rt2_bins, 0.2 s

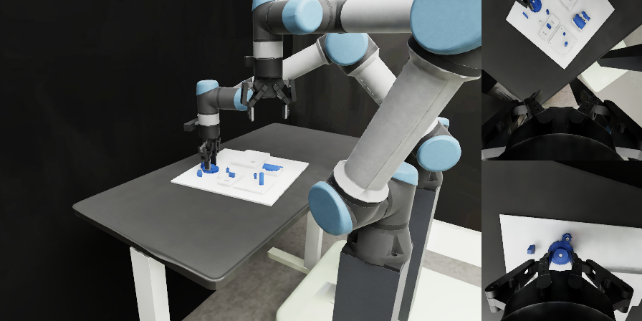R 651 122 35, -1 0 -100, 22 -97 0, 40. L 326 254 288, -4 1 -100, -67 -74 2, 85. Camera -154 1055 527, 54 -76 -37, -81 -58 0

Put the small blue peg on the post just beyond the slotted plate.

0 127 128 129 128 128 128 115 128 128 128 128 128 128 0
